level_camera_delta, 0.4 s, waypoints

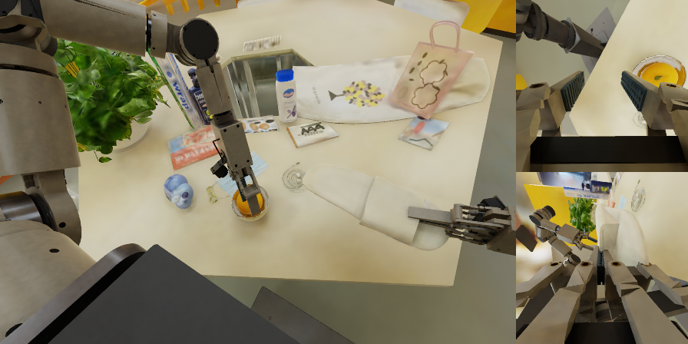R 217 410 161, -91 18 37, 17 98 -6, 0. L -90 427 219, 9 89 -45, -45 44 78, 50. Base. Head 32 59. Camera 624, -14 81 57, 99 17 0

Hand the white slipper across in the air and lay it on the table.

R500500500500500500500 L549483472449492473499 B500500500
